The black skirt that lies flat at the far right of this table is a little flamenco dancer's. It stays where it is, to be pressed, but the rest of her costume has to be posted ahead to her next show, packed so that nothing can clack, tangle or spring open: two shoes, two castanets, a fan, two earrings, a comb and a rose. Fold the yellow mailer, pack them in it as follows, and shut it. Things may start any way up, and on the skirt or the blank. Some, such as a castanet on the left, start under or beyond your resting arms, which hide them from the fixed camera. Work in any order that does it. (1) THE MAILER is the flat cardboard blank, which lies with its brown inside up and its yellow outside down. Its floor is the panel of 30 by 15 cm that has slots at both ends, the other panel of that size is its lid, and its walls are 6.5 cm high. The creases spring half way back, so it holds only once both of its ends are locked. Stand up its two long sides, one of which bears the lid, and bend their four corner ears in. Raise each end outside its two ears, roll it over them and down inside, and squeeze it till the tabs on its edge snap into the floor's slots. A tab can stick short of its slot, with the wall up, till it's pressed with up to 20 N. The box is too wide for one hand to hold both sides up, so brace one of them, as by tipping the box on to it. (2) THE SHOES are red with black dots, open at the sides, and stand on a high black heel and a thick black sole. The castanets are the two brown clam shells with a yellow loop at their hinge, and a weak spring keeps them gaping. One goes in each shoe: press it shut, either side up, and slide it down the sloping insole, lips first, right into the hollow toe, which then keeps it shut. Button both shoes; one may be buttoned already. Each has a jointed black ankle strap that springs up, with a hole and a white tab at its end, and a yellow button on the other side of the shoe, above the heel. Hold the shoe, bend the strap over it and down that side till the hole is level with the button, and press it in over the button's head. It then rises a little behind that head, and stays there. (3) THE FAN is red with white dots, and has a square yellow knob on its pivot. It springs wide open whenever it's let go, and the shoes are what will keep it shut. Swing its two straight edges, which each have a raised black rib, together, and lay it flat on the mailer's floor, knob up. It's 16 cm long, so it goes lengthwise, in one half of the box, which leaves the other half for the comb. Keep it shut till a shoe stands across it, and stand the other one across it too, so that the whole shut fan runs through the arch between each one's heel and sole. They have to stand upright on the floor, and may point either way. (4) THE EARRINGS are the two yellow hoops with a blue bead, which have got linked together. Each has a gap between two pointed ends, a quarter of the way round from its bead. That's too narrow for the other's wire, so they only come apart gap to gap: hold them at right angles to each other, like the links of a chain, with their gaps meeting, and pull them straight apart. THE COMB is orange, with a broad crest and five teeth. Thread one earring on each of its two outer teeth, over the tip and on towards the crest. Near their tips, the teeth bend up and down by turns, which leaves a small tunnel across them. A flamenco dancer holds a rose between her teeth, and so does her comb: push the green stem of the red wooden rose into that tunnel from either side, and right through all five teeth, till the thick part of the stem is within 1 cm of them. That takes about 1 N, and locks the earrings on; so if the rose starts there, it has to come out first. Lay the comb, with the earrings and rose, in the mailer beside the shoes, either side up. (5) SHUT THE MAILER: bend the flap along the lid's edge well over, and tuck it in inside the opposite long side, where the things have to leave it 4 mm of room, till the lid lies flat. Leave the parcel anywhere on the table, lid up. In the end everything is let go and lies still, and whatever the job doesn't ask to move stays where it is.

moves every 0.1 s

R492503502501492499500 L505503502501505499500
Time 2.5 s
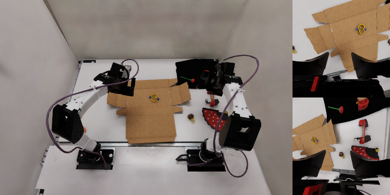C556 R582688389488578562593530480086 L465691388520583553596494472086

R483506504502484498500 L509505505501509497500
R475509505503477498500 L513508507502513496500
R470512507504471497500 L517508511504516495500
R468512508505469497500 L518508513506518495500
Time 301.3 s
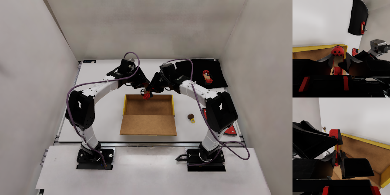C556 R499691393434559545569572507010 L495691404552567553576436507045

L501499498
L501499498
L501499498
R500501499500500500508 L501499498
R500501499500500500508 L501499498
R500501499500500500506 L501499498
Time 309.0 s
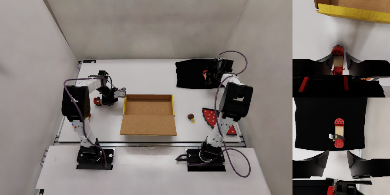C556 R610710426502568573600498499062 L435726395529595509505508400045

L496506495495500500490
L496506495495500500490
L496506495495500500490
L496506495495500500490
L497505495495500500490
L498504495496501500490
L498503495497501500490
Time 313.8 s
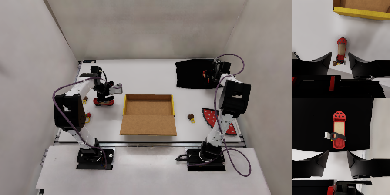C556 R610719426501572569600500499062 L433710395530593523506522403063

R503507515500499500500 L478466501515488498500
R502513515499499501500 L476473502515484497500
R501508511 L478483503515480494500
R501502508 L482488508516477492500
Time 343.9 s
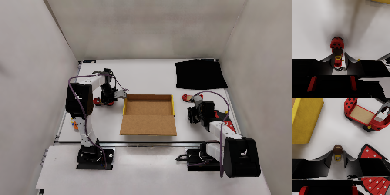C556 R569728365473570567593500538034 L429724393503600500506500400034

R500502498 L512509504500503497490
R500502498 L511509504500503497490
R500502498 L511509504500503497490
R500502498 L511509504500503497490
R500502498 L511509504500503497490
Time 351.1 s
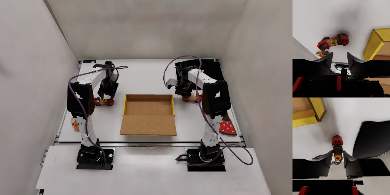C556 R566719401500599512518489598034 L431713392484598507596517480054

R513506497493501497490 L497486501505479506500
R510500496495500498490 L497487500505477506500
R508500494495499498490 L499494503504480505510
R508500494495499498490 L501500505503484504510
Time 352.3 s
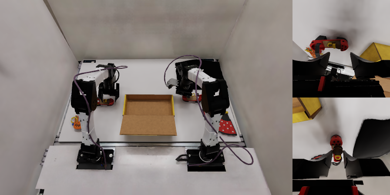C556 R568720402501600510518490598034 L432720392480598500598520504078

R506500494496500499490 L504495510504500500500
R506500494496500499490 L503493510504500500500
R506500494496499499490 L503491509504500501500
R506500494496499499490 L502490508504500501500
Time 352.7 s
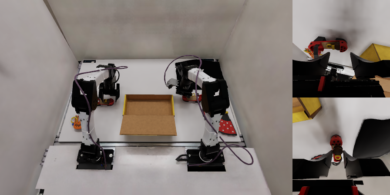C556 R568720402501600510518490598034 L433721392480598499598520505078

R506500494496500499490 L503490508504500501500
R505500493496500499490 L502490508504500501500
R505500494496500499490 L502490508504500501500
R505500494496500499490 L502490508504500501500
R505500494496500499490 L502490508504500501500
R505500494496500499490 L502490508504500501500
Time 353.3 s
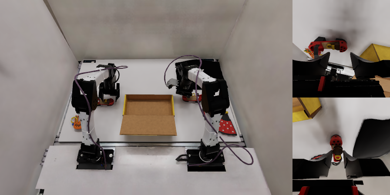C556 R568720402501600510518490598034 L433720393481598500598519505078

R505500494496500499490 L501491507504500501500
R505500494497500499490 L501493503
R504500494 L500495501
R502499496 L500495500
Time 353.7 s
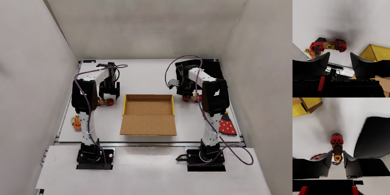C556 R569720401501600507519493598034 L433720394481598502598519506078

R500498497 L500495501
R500498498 L500495500
R500498498 L500495500
R500498498 L499495501
R500498498 L499495501
R500498498 L499495501
R500498498 L499495500
R500498499 L499495500
R500499499 L499495500
R500499499 L499495500
R499498499 L499495500
R499498499 L499496500
R500498499 L499496500
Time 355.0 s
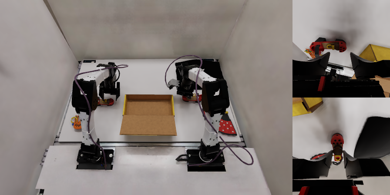C556 R569720400501600506518493598034 L433720394480598502598520505078

R500498499 L499496500
L499496500
R499498499 L499496500
L500496500
L500496500
L500496500
L500496500
L500496500
L500496500
L500497500
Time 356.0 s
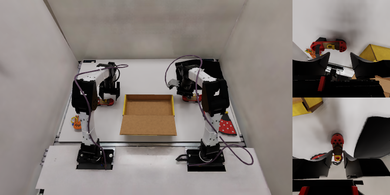C556 R569720400501600506518493598034 L433719394480598503598520505078

L500498500
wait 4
R500498500
R500498500
R502502501499501500490 L503502500499501500494
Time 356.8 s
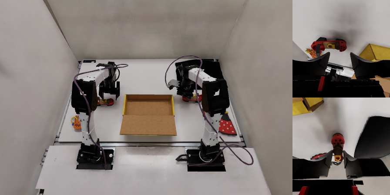C556 R570720400502600506518494598034 L433718395480598503598520506077

R504506501498501500490 L506504500499502500494
R505509501497502499490 L505504500499501500495
R505512502497502499490 L503504500
R505512502497502499490 L501503501
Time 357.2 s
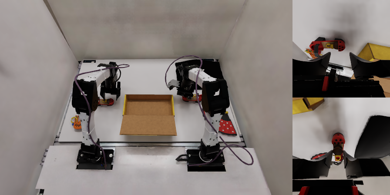C556 R570720399502600505518495598034 L435718394480598504598520504073

R505515503496502499490 L500504501
R505517503496502499490 L500504501
R504516503496502500490 L499503501
R504515504497502500490 L499504501
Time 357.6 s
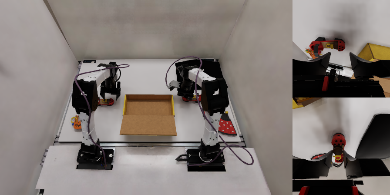C556 R571723399503600503519497598034 L435718394480598504598520504073

R504515504497502500490 L499504501
R503515504497501500490 L500504501
R502514504497501500490 L499503501
R501513504 L499503501
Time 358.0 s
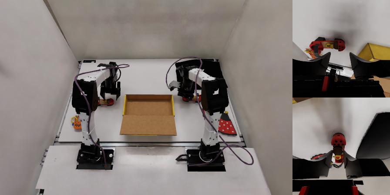C556 R572723399503600502520498598034 L435718394480598504598520504073

R501513504 L499504501
R501512504 L499504501
R501513504 L499504501
R501513504 L499504501
R501513504 L500504501
R501513504 L500503501
R501513504 L500503500
R501512504 L499504500
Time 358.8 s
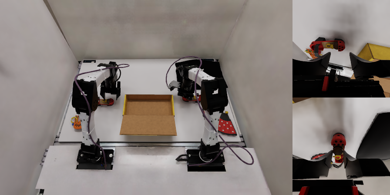C556 R572724399504600500520499598034 L435718395480598504598520504073

R501512504 L499504499
R501512504 L499504499
R501512504 L500504499
R501512504 L500504499
R500512504 L500504499
R500512504 L499504499
R501512504 L499504499
R501512504 L499504499
R501512504 L500504499
R501512504 L500504499
R501512504 L500504499
R501512504 L500504500
R500512504 L500504500
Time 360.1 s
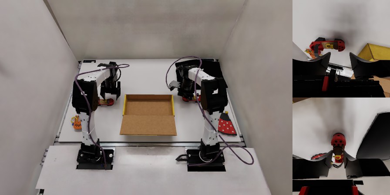C556 R572724399504600500520499598034 L435718395480598504598520504073

R501512504 L500503500
R501512504
R501512504
R501512504
R500512504
R501512504 L500504500499500500500
R501512504 L499507499498500501500
R501512504 L499509499497500501500
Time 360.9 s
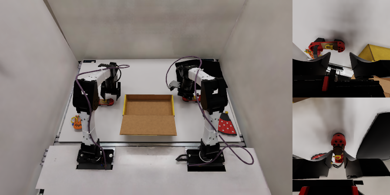C556 R572724399504600500520499598034 L435720395480598502598520504073

R501512504 L498510500497500501500
R500512504 L498508501
R500512504 L497507501498499501500
R501512504 L497507501
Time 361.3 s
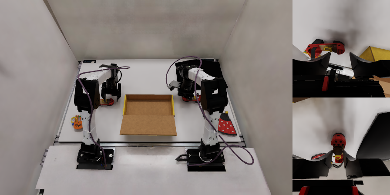C556 R572724399504600500520499598034 L435723395479598499598521503073

R501511504 L496507501498499500500
R500512504 L496505500
R500512504 L496503501
R501512504 L497500501
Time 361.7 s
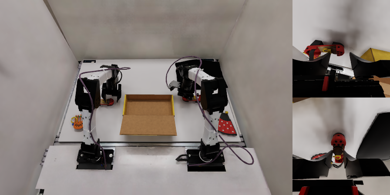C556 R572724399504600500520499598034 L435725395479598498598521503073

R501512504 L497499502
R501512504 L497500501
R500512504 L497500501
R501512504 L496500501
R501512504 L496500501
R501512504 L496500501
R500511504 L496500501
R500512504 L496500501
R500512504 L497500500
R501512504
R501512504
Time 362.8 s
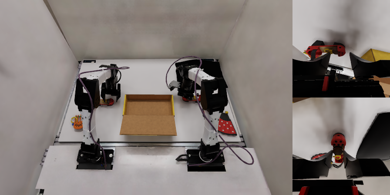C556 R572724399504600500520499598034 L434724395479598498598521504073

R501511504
R500512504
R500512504 L501500500500500500495
R501512504 L501500500500500500495
R501512504 L501500500500500500492
R500512504 L501500500500501500492
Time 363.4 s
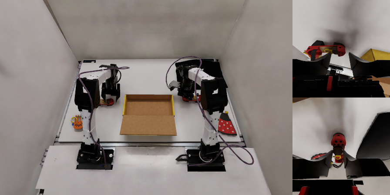C556 R572724399504600500520499598034 L434724395479598498598521504065

R500512504 L501500500500501500492
R501512504 L501500500500500500492
R501512504 L501500500500500500492
R500511504 L501500500500500500492
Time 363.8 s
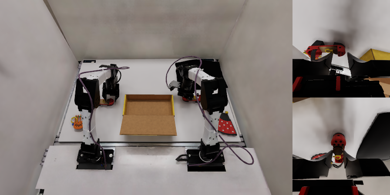C556 R572724399504600500520500598034 L434724395479598498598521504054

R501511504 L501500500500501500492
R501511504 L501500500500501500492
R500512504 L501500500500501500492
R500512504 L501500500500500500492
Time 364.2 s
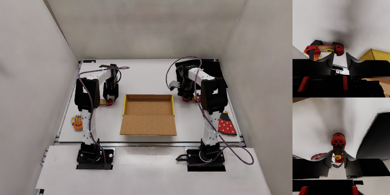C556 R572724399504600500520500598034 L434724395479598498598521504046

R500511504 L501500500500500500492
R501511504 L501500500500500500495
R501512504 L501500500500500500495
R500511504 L501500500500500500506
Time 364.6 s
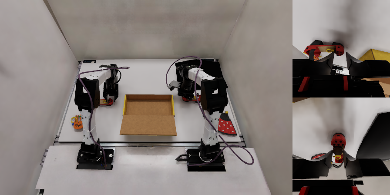C556 R572724399504600500520500598034 L434724395479598498598521504045

R500512504
R500512504
R501512504
R501512504
R500512504
R500512504
R501512504
R500511504
R501511504
R500512504
R500511504
R501511504
R501514505
R502517505499501501490
R502518506
R502518506
R502517505
R502517505
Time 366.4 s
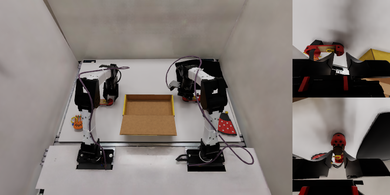C556 R572724399504600499520500598034 L434724395479598498598521504045

R502517505
R502517505
R502517505
R502517506
R502517505
R502517505
R502517505
R502517505
R501517505
R501517505
R502517506
R502517505
R502515505500501501509
R501513504
R501513504
R500511504
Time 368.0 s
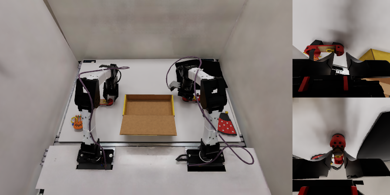C556 R573725399504600498521501598035 L434724395479598498598521505045

R499507503
R499507503
R499507503
R499507503
R499507503
R499507503
R500507503
R500507503
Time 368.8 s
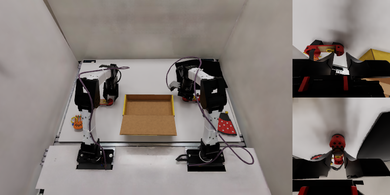C556 R573726399504600498521501598035 L434724395479598498598521505045

R500505503
R500504502
R500504502
R500504502
R500504502
R500504501
R500504502
R500504502
R500504502
R499504501
R499504502
R500504502501500501490 L500500500500500500490
R500504502
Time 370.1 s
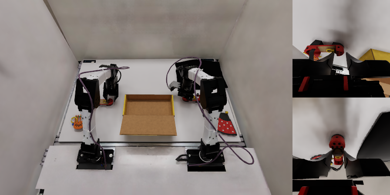C556 R573726400504600498521501598035 L434724395479598498598521505045

R500504501
R499504501
R500504501
R500504501501500501514 L500500500500500500517
R500504501501500501508 L500500500500500500517
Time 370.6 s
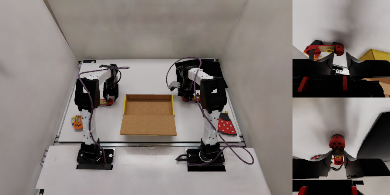C556 R573726400504600499521500598040 L434725395479598498598521505053

R499504501501500501507 L500500500500500500514
R500503500
R499498497
R498495497
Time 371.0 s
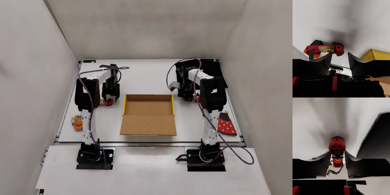C556 R573728401504600500522499598043 L434725395479598497598521505060

R498495496
R498488496500499500500 L500485500505500499500
R498481495502499501500 L500470500509501499500
R497481495 L500470499509501499500
R497476495503499501500 L496457498509500499500
R497470495504499501500 L492452496508500499500
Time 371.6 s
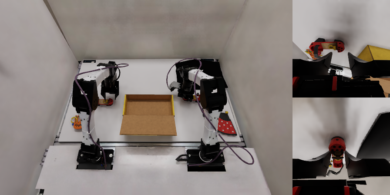C556 R573728401504600501522498598043 L434718396480598505598520506060

R497468495505499501500 L491458495505500499500
R497462495506499501500 L487460496509502499500
R497459497507499502500 L483463499514503499500
R497463498506499501500 L480469498520504500500
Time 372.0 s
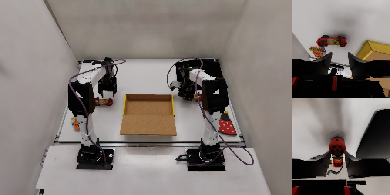C556 R573725401503600505522495597043 L431709395481597512598518507060

R498469496505499501500 L480477498523506500500
R498475495 L482484503526507501492
R498478494 L482487511529507503492
R498477496 L482488515530506504483
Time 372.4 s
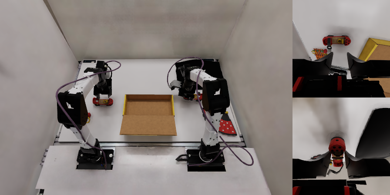C556 R573724400503600506522494597043 L427705391483594528599516505053

R498476497 L481486517531506505488
R498476498503499500467 L480484519532505505481
R498476498503499501467 L480483519532504506488
R498476498503499501468 L481485518529503507481
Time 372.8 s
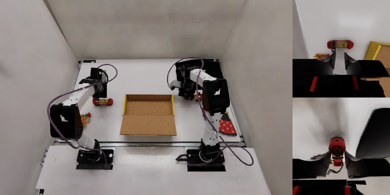C556 R573724400503600505522494597043 L423705391483585550598517505031

R497476498503499500468 L482488517525503507488
R498476498503499500468 L485492514517502506473
R498476498503499500490 L487496511511501505480
R498476498503499500490 L490497508507500504489
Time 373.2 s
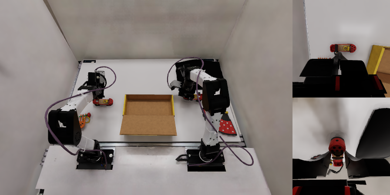C556 R573724400502600505522494597043 L420705393481577561598520505000

R498476498503499500490 L492500504504499503500
R498475498503499500490 L492504501501499502500
R498477498 L492507499500499502500
R498482498 L492509499
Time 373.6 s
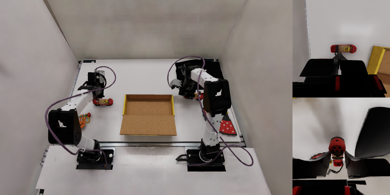C556 R573721400502600508522492597043 L419705394481576562598521505000

R498488499 L493508499
R498491499 L493506499
R498491499 L494504500
R498491500 L494504501
R498491500 L494504501
R498491500 L494504501
R498491500 L494503501
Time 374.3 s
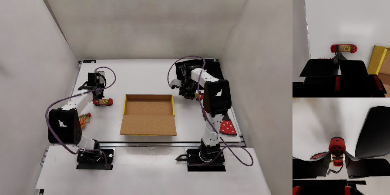C556 R573720400502600507522492597043 L419707393480577561598521505000

R498491500 L494503501
R499491500 L495502501
R498491500 L497501502
R498491500 L497501502
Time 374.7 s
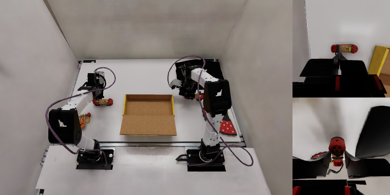C556 R573720399502600507522493597043 L418707393480577561598522505000

R498491501 L497501501
R498491502 L497500501
R498491502 L497500501
R498491502 L497500501
R498491502 L497500501
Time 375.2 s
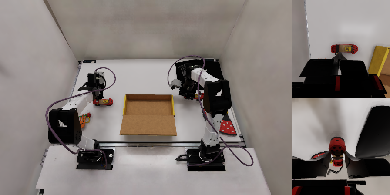C556 R573720399502600506522493597043 L418707393480576561598522505000

R498491502 L497500501
R498492502 L497500501
R498494501 L497500501
R499497500 L498500500
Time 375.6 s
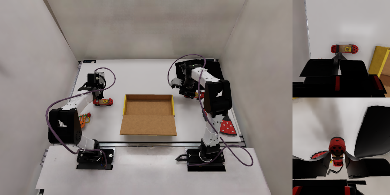C556 R573717400502600508522492597043 L418708394480576562597522505000

hold
R499502499
R499502500
R499502500
hold
R499502500
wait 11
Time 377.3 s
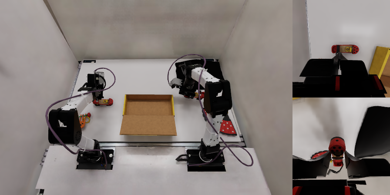C556 R573717400502600508521492597043 L417707393479576562597522506000

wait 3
L500501501499500501500
L500502501498501501500
L500502502
L500503502497502501500
